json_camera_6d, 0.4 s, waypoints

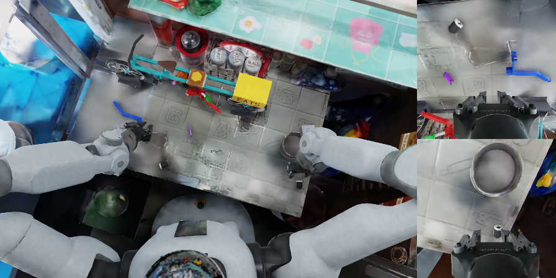R 308 132 1124, 5 40 92, 100 -5 -3, 39. L -206 -49 1098, 18 -30 94, -94 -33 7, 23. Camera 1182, 0 -18 -98
{"right": {"position": [0.308, 0.132, 1.124], "rotation": [-0.035, -0.916, 0.399, 0.998, -0.052, -0.031], "gripper": 0.039}, "left": {"position": [-0.206, -0.049, 1.098], "rotation": [-0.290, 0.895, 0.338, -0.941, -0.331, 0.072], "gripper": 0.023}}

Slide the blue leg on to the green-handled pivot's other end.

{"right": {"position": [0.324, 0.144, 1.123], "rotation": [0.060, -0.881, 0.470, 0.994, 0.010, -0.107], "gripper": 0.041}, "left": {"position": [-0.240, -0.042, 1.106], "rotation": [-0.237, 0.959, 0.155, -0.971, -0.236, -0.026], "gripper": 0.024}}
